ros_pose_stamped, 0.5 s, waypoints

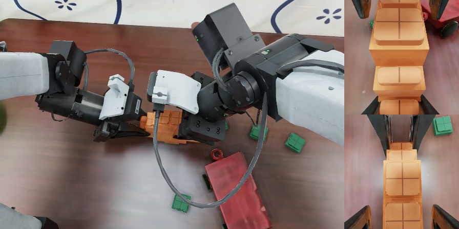R 236 13 102, 2 52 -85, 100 -6 -1, 58. L 241 87 55, -6 -84 -54, -100 5 3, 29. Camera 54 4 566, 39 5 -92, 6 -100 -3
right_pose: {position: {x: 0.2360, y: 0.0133, z: 0.1023}, orientation: {x: -0.700, y: -0.660, z: -0.193, w: 0.192}}
right_gripper: {position: 0.0577}
left_pose: {position: {x: 0.2415, y: 0.0870, z: 0.0549}, orientation: {x: 0.608, y: -0.631, z: 0.323, w: 0.358}}
left_gripper: {position: 0.0291}

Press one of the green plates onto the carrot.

right_pose: {position: {x: 0.2472, y: -0.0061, z: 0.1523}, orientation: {x: -0.699, y: -0.663, z: -0.198, w: 0.183}}
right_gripper: {position: 0.0583}
left_pose: {position: {x: 0.2420, y: 0.0871, z: 0.0547}, orientation: {x: 0.609, y: -0.630, z: 0.329, w: 0.353}}
left_gripper: {position: 0.0000}
